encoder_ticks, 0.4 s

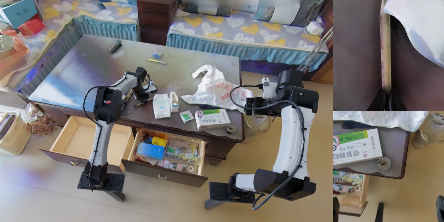R joints -12 76 98 -85 -5 -12, 269 -351 630, 47 0 -88, 3 -100 2, 98. L joints -13 138 114 -55 9 39, 492 172 336, 15 -19 -97, -79 -61 -1, 7. Camera -177 10 1217, 57 2 -82, 7 -100 3
1911,2915,3168,1083,1987,1908,98,1899,3616,3341,1425,2148,2490,7

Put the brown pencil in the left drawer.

1911,2915,3168,1083,1987,1908,98,1913,3604,3463,1286,2140,2525,0
